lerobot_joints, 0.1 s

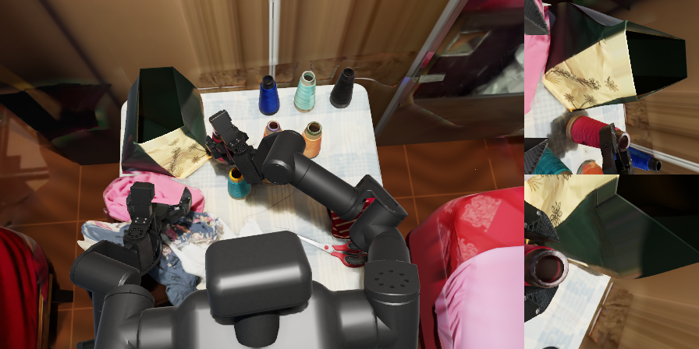R joints -41 -16 51 -98 -69 54 -44, 526 83 166, 62 37 -69, 51 -86 0, 50. L joints 23 17 16 -160 47 80 20, 363 223 230, 78 -12 -62, -16 -99 0, 108. Camera 27 -20 1331, 30 -1 -95, -7 -100 -1
{"right_j1.pos": -40.6, "right_j2.pos": -15.8, "right_j3.pos": 51.4, "right_j4.pos": -97.8, "right_j5.pos": -69.3, "right_j6.pos": 53.6, "right_j7.pos": -43.8, "right_grip.pos": 46, "left_j1.pos": 23.0, "left_j2.pos": 17.4, "left_j3.pos": 16.2, "left_j4.pos": -159.9, "left_j5.pos": 47.3, "left_j6.pos": 80.0, "left_j7.pos": 20.0, "left_grip.pos": 100}

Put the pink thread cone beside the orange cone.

{"right_j1.pos": -41.1, "right_j2.pos": -15.7, "right_j3.pos": 50.7, "right_j4.pos": -98.4, "right_j5.pos": -69.9, "right_j6.pos": 54.2, "right_j7.pos": -44.3, "right_grip.pos": 26, "left_j1.pos": 23.0, "left_j2.pos": 17.4, "left_j3.pos": 16.2, "left_j4.pos": -159.9, "left_j5.pos": 47.3, "left_j6.pos": 80.0, "left_j7.pos": 20.0, "left_grip.pos": 100}
